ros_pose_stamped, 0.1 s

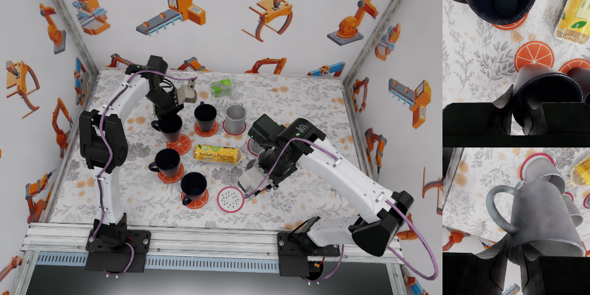R 169 -185 218, 4 5 -100, 78 62 6, 12. L 420 167 118, 8 -45 -89, -98 -21 2, 11. Camera -168 -2 953, 49 -2 -87, 2 -100 3
right_pose: {position: {x: 0.1686, y: -0.1850, z: 0.2185}, orientation: {x: 0.436, y: 0.899, z: 0.030, w: 0.007}}
right_gripper: {position: 0.0124}
left_pose: {position: {x: 0.4196, y: 0.1674, z: 0.1176}, orientation: {x: 0.758, y: -0.607, z: 0.177, w: 0.158}}
left_gripper: {position: 0.0106}

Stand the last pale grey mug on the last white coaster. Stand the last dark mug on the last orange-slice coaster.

right_pose: {position: {x: 0.1365, y: -0.1265, z: 0.2099}, orientation: {x: 0.374, y: 0.926, z: 0.058, w: 0.001}}
right_gripper: {position: 0.0000}
left_pose: {position: {x: 0.4103, y: 0.1451, z: 0.1283}, orientation: {x: 0.698, y: -0.663, z: 0.209, w: 0.172}}
left_gripper: {position: 0.0000}
